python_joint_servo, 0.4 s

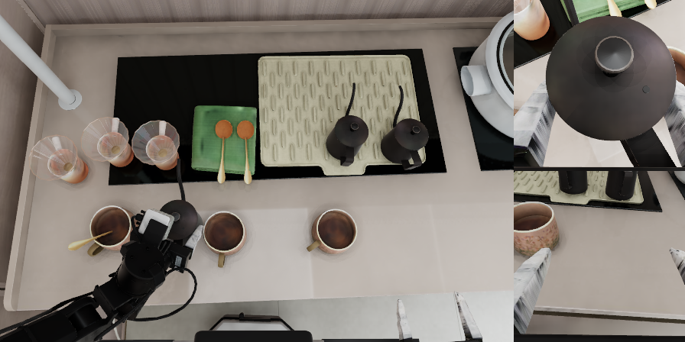R joints 0 2 -2 2 4 -3, 130 -322 136, 98 7 -17, 7 -100 4, 101. L joints -48 82 -32 -17 23 -11, 274 136 136, 74 -30 -60, -38 -92 -1, 74. Camera 154 -1 853, 30 -1 -95, 0 -100 1
right.servo_j([-0.003, 0.032, -0.032, 0.040, 0.067, -0.045])
right.gripper.move(0.101)
left.servo_j([-0.832, 1.423, -0.564, -0.289, 0.395, -0.198])
left.gripper.move(0.074)

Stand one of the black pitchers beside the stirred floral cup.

left.servo_j([-0.720, 1.265, -0.327, -0.403, 0.295, -0.131])
left.gripper.move(0.033)
